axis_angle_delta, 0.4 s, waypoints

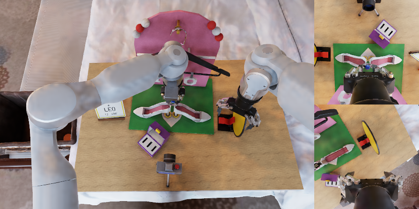R 462 -181 332, -14 0 -99, -44 -90 6, 100. L 558 35 230, 0 -4 -100, -7 100 -4, 31. Camera 167 26 1077, 40 8 -91, 14 -99 -2

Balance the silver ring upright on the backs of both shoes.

right position: 0.0 0.0 0.0; gripper: 10.1
left position: 0.2 0.0 0.0; rotation: 1.00 0.05 0.02 2.2; gripper: 2.0
